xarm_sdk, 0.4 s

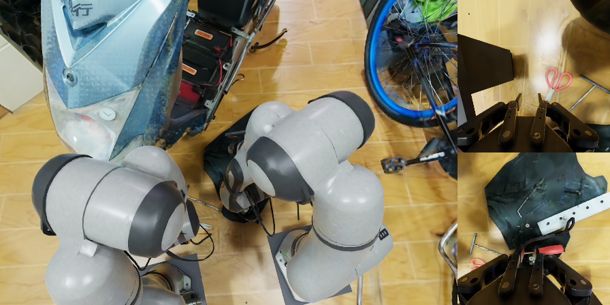R 306 -118 129, -2 0 -100, -22 -98 1, 30. L 152 141 131, -33 2 -95, 94 -8 -33, 40. Camera 87 -4 1212, 30 -7 -95, -23 -97 0
right.set_servo_cartesian([306.2, -118.0, 129.4, 179.7, 1.2, -12.7])
right.set_gripper_position(293)
left.set_servo_cartesian([152.4, 140.5, 131.4, -160.9, 0.2, 85.2])
left.set_gripper_position(385)

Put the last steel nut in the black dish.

right.set_servo_cartesian([354.6, -114.7, 99.9, 179.7, 0.7, -12.2])
left.set_servo_cartesian([152.4, 140.6, 131.4, -160.9, 0.3, 85.1])
left.set_gripper_position(388)
